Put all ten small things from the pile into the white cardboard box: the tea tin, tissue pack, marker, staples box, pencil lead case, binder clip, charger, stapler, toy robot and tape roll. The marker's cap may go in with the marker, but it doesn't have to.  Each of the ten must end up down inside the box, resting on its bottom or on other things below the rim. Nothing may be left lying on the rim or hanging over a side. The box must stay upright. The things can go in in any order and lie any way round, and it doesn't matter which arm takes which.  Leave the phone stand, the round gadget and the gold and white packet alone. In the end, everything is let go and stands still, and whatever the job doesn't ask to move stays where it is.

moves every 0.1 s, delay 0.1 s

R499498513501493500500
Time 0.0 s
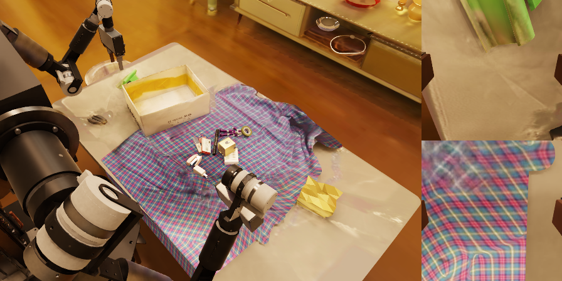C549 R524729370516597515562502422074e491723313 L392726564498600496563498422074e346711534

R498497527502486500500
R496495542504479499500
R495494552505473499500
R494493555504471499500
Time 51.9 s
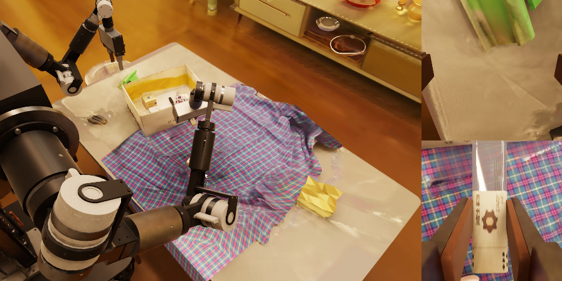C549 R480719474488585551592491537018e488706369 L392726564498600496563498422074e346711534

R462482545506497497490e473489532
R459491546506497497490e469492529
R457497547506497498490
R460508547506497498490
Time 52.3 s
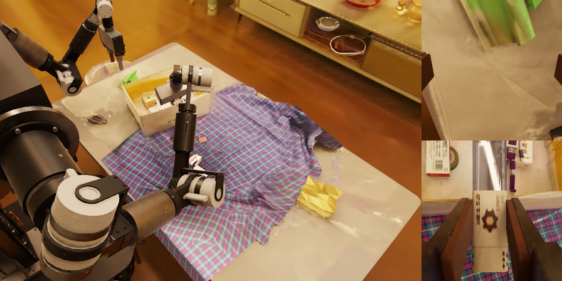C549 R462712496489580559590482540018e477701383 L392726564498600496563498422074e346711534

R464516546505497497490
R474533540502498499490
R483545535
R489553529
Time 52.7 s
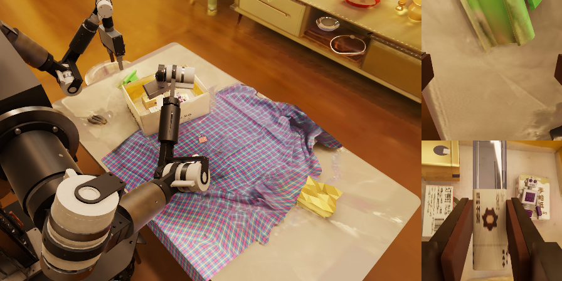C549 R451722513489577563588478541018e468699389 L392726564498600496563498422074e346711534

R493555526
R495547521
R495537517
R496527512
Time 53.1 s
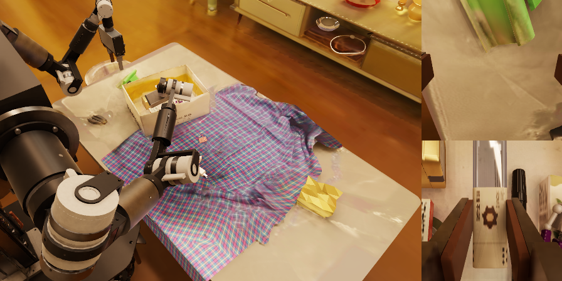C549 R449745524489577563588478542018e461697393 L392726564498600496563498422074e346711534

R498520509
R499510505500500500514
R501502501500501499512
R500500500500500500505
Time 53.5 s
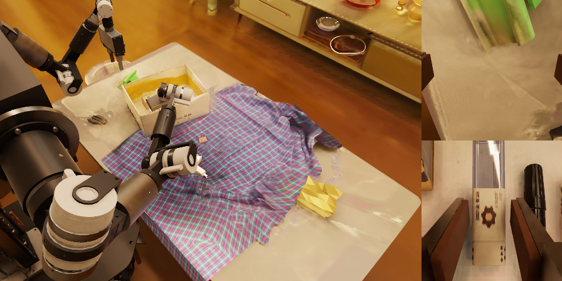C549 R448750527489577563588478541028e460694395 L392726564498600496563498422074e346711534

hold
hold
hold
hold
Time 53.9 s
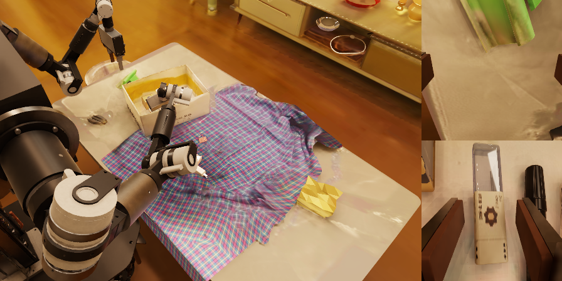C549 R448750527489577563588478542030e461695394 L392726564498600496563498422074e346711534

R501488494
R502475488
R504461482501501500519
R505451476501501500519
R508446472500500500506
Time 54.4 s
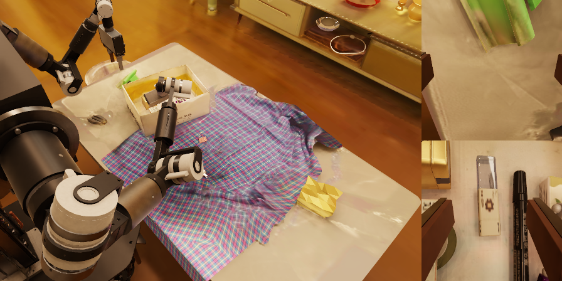C549 R449734519490577563589479541049e467697391 L392726564498600496563498422074e346711534

R509444471
R521454466498501501500
R533465460496502502500
R542482459494503503500
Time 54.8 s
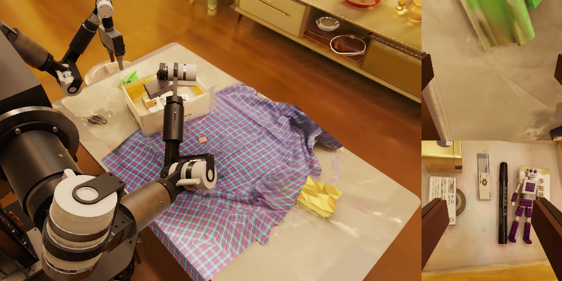C549 R455716505489579560589481541049e476698387 L392726564498600496563498422074e346711534

R548495459492504503500
R549508459491504503500
R548516460491504504500
R544525463492504504500e512512478
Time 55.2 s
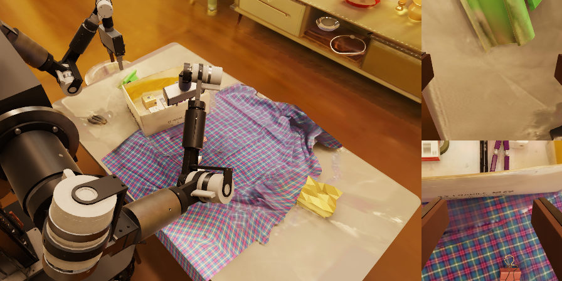C549 R477717485487586549592492537049e488699378 L392726564498600496563498422074e346711534

R540530467492504504500e507514479
R529528474494503503500
R521522482496502502500
R510512491
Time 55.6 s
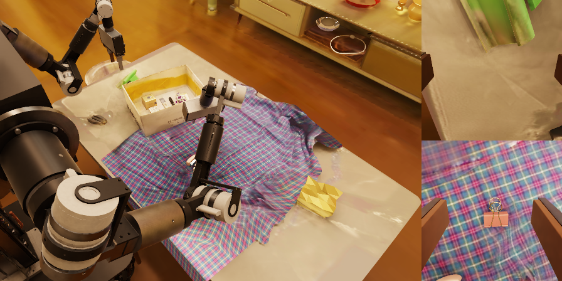C549 R491728474486590542594499533049e492703371 L392726564498600496563498422074e346711534

R503503498
hold
hold
R500513500500498500500
R500525500
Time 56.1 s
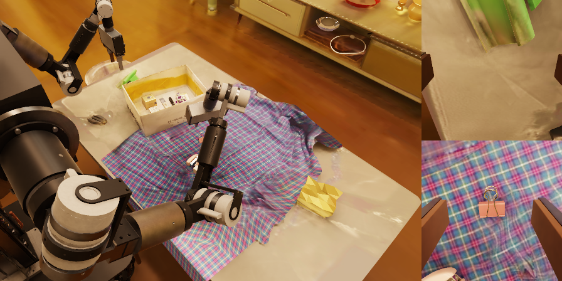C549 R491730473485590542594500534049e492704369 L392726564498600496563498422074e346711534

R499536500499497500500
R499543500500496500500
R499537501
R498530503
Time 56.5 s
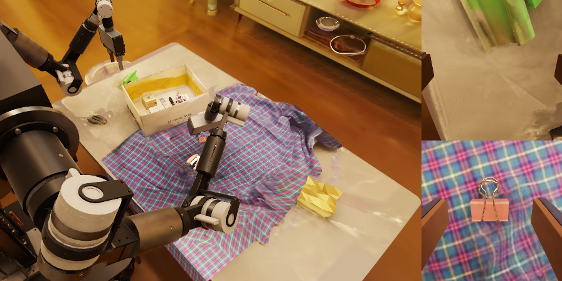C549 R491745474484590541593499538049e489708366 L392726564498600496563498422074e346711534

R498522503
R498517502
R499509502e493502503
R499502500e495501503
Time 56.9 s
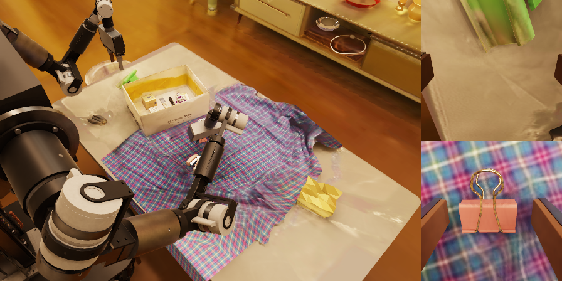C549 R491754475484590541593499538049e487710365 L392726564498600496563498422074e346711534

hold
hold
hold
hold
R500500500499500500460
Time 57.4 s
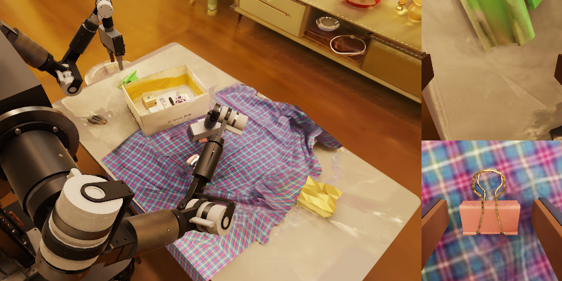C549 R491754475484590541593500538049e486711366 L392726564498600496563498422074e346711534

R500500500500500500460
R500500501500500500470
R500501500500500500470
R500499500500500500470
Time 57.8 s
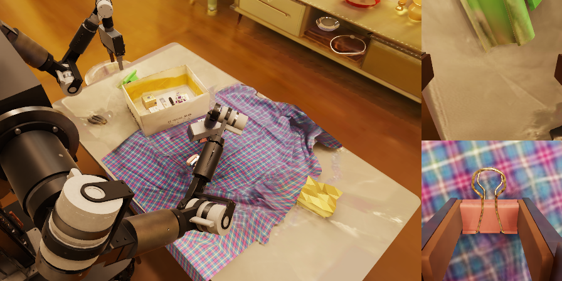C549 R491754475484590541593500538031e486710366 L392726564498600496563498422074e346711534

hold
hold
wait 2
R500488500
R500475501
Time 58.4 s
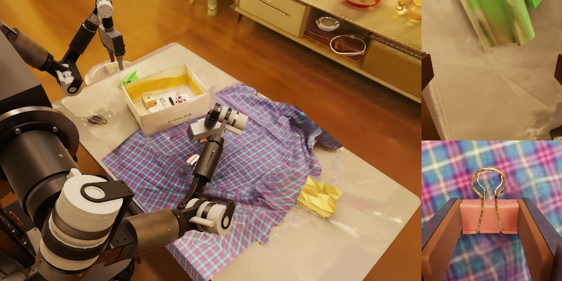C549 R491752475484590540593500538031e487710367 L392726564498600496563498422074e346711534

R497460504502500500490
R494449505504501500490
R491442509505502500490
R488439512505503500490
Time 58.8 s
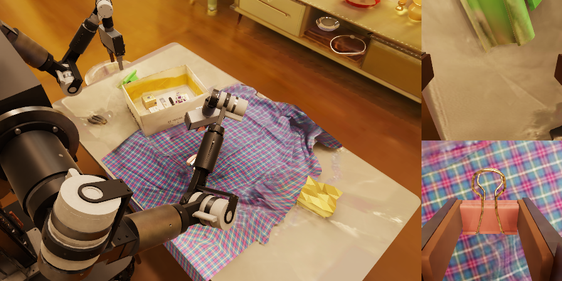C549 R488732477484588544593499536031e487705371 L392726564498600496563498422074e346711534

R476448522506503500490
R464458531506502500490e477488529
R455475537505502500490e469491529
R450488541505502500490
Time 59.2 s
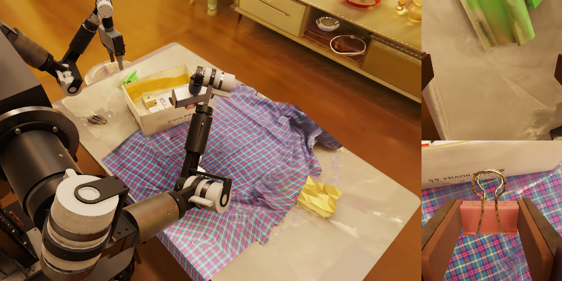C549 R477715487486585551595496532031e483700380 L392726564498600496563498422074e346711534

R449499541505502500490
R450504541505502501490
R458522539503501501490
R467537537
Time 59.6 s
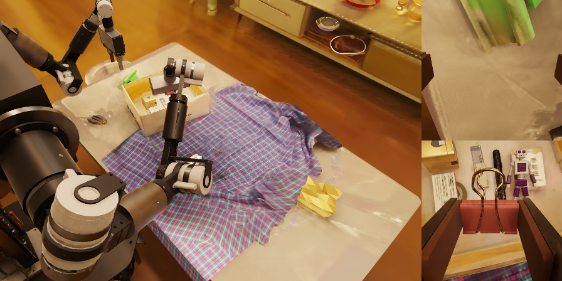C549 R455717508487580559596494528031e468698390 L392726564498600496563498422074e346711534

R479550531e485498507
R489556526e490498505
R495550521
R495542517
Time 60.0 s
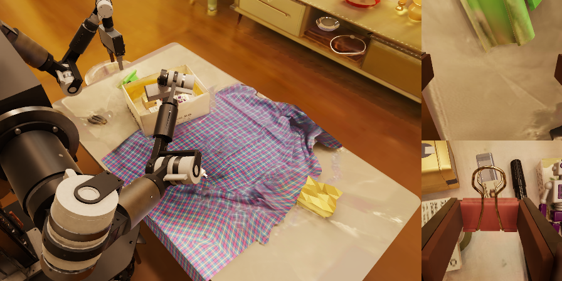C549 R449736519487580559596494528031e462696393 L392726564498600496563498422074e346711534

R496531512
R497522508
R499510504500500499514
R501503501500500499512
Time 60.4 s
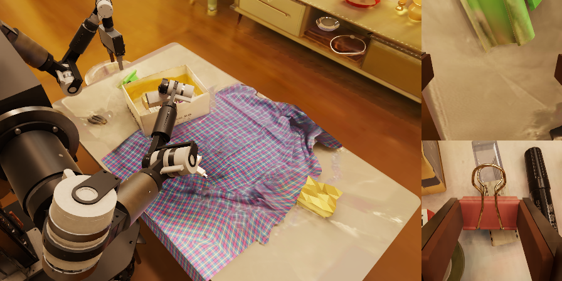C549 R448749524488580558596494529035e460694395 L392726564498600496563498422074e346711534

R500500500501500500506
hold
hold
hold
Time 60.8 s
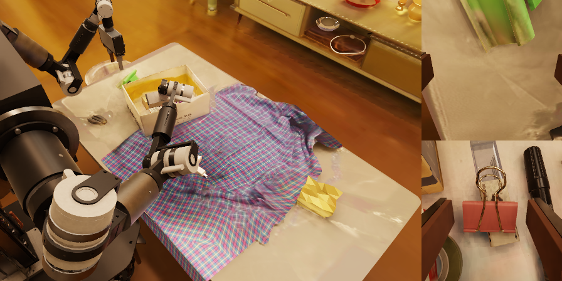C549 R448749524487580559596494529043e461694395 L392726564498600496563498422074e346711534

hold
R501488495
R502476490
R504462483
R506450478
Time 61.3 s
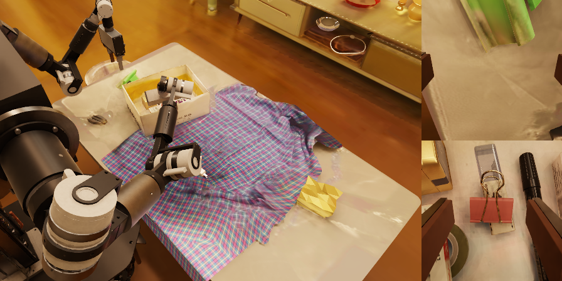C549 R448739519487580559596494529042e465695393 L392726564498600496563498422074e346711534

R510447473
R512447468
R518462458498495499500
R524476449497490499500
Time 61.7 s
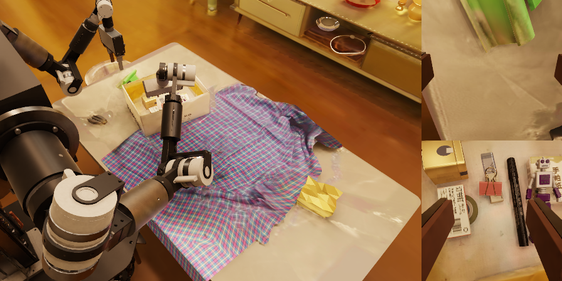C549 R452720507487581558595494530042e473697388 L392726564498600496563498422074e346711534

R529489445497489499500
R530498444496489499500
R530503443496489499500
R531505443497489498500
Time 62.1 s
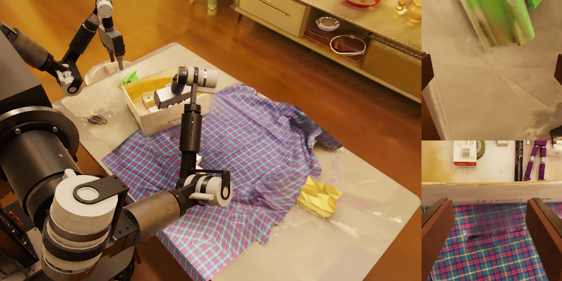C549 R465716480477584549587495548042e488702375 L392726564498600496563498422074e346711534

R531508444497489498500e517515467
R530509443496489499500e514514467
R529510443496490500500
R530511443496490499500
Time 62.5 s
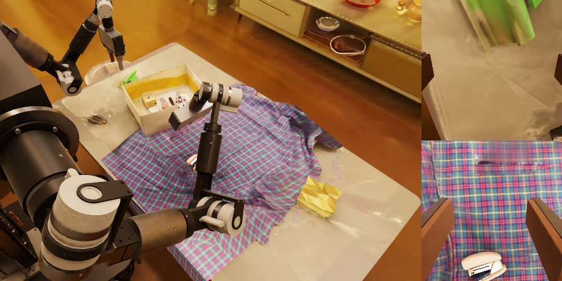C549 R476719458472587541579497561042e496706362 L392726564498600496563498422074e346711534

R529512446496490499500
R528511448497490499500
R522509459498492499500
R516507469498494499500
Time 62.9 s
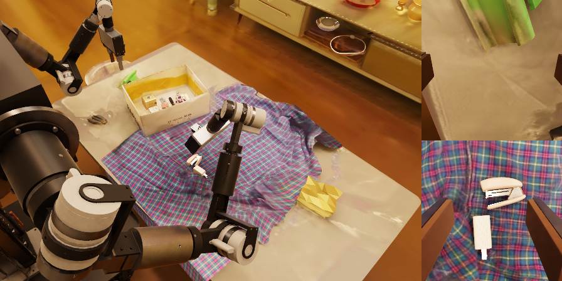C549 R488723436468589532569499573042e504708348 L392726564498600496563498422074e346711534

R508503484499497499500e501503491
R502501496e497503500
hold
hold
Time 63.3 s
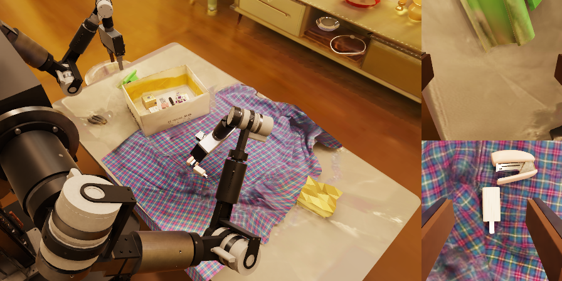C549 R491725430467590529566499575042e505709343 L392726564498600496563498422074e346711534

hold
R500513500
R499527501
R498537500499499501500
R498542501
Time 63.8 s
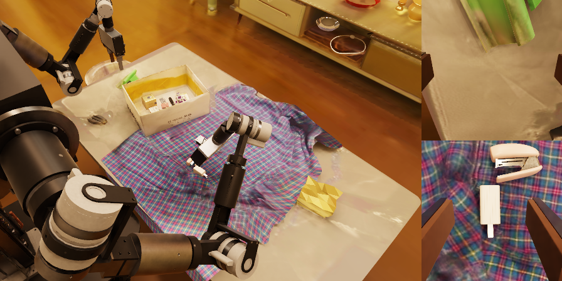C549 R490734431467590529565499576042e502712340 L392726564498600496563498422074e346711534

R496538502
R495533502
R496524502
R496518501
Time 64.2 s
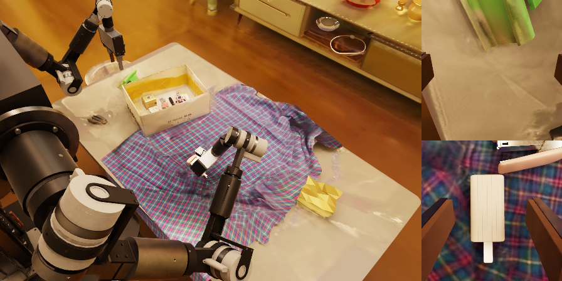C549 R489748432467590529565500576042e498716336 L392726564498600496563498422074e346711534

R498509501
R499502500
hold
hold
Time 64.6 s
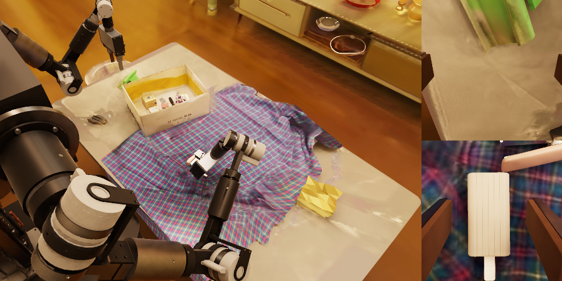C549 R488750432467590528565500576042e497717336 L392726564498600496563498422074e346711534

R500500500500499500460
R500500500500499500460
R500500500500500500480
R500500500500500500480
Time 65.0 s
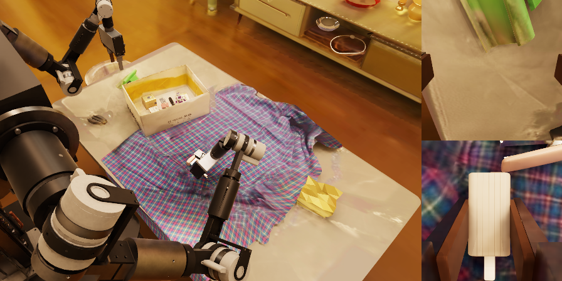C549 R488750432466590528565500576021e498717337 L392726564498600496563498422074e346711534

R500500500500500500480
hold
R499488501
R499476502
R495466513501503498490
R491460522502506497490
R488454529503507496490
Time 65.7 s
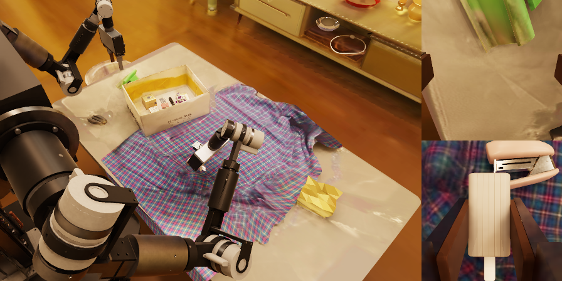C549 R487739435469590530567499574021e499714342 L392726564498600496563498422074e346711534

R486449534503508495490
R483452539503508495490
R481457543503509496490
R477466548503509496490
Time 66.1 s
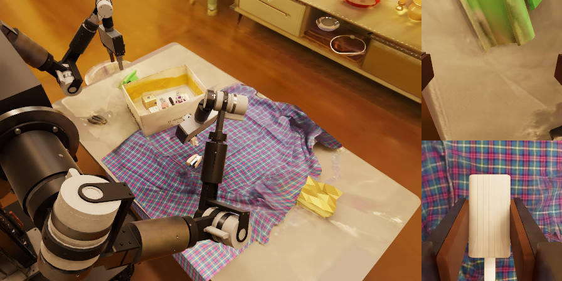C549 R480719450479591537576492564021e497706360 L392726564498600496563498422074e346711534

R475474553503509495490e473481550
R474484555502508495490e467484546
R472491556502508496490
R472496557503508496490
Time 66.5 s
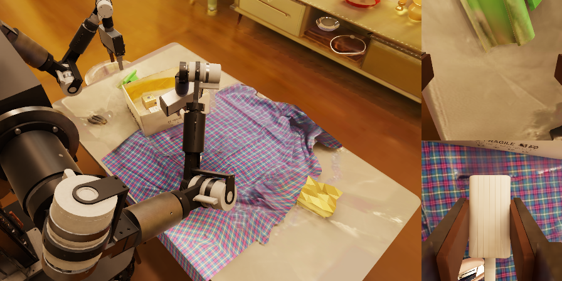C549 R469710476493590542584483551021e485697381 L392726564498600496563498422074e346711534

R472499557503508496490
R473502556502508496490
R473503555502508495490
R478521547502507496490
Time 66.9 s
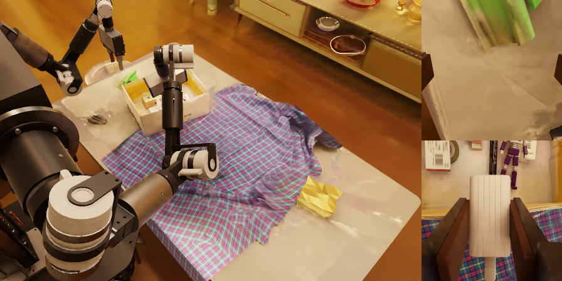C549 R458711501504589546589475539021e473690394 L392726564498600496563498422074e346711534

R482539538501505498490
R490552521
R496559508
R500553503
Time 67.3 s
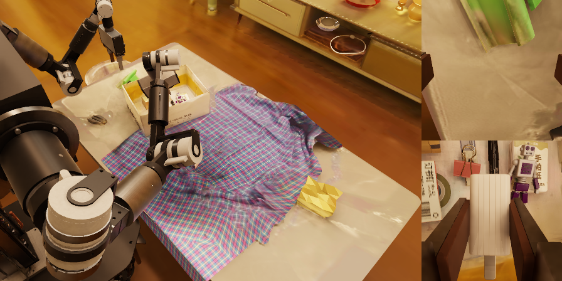C549 R454731512508588547590473534021e463689398 L392726564498600496563498422074e346711534

R500544502
R500532501
R500523500
R500511500500499500514
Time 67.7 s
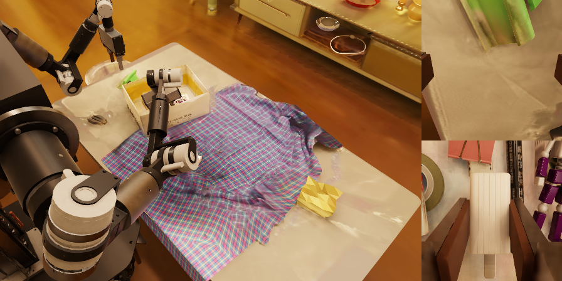C549 R454746513508588547590474534020e461693396 L392726564498600496563498422074e346711534

R500503500500499499512
R500501500500500499506
hold
hold
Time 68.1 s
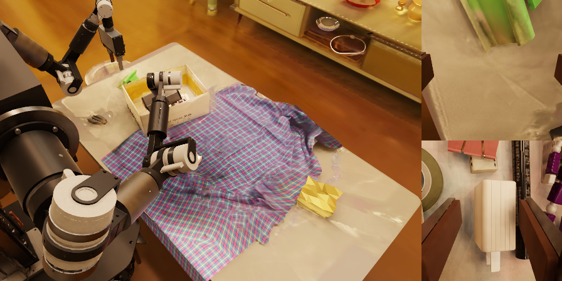C549 R454747513508588547590473535033e461693396 L392726564498600496563498422074e346711534

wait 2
R500487499
R500474498
R500458498500500500524
R500447497500500500524
